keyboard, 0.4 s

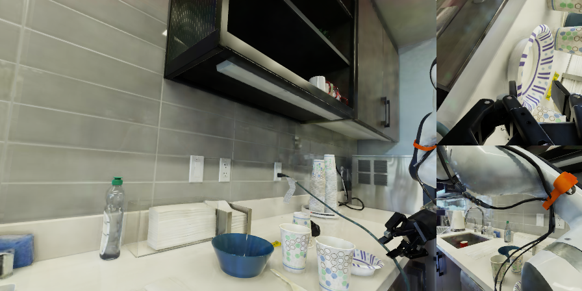R 526 220 662, -83 56 1, -56 -83 -2, 40. Camera 289, -1 -8 100, 100 -7 0

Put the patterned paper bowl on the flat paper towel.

> a4 f5
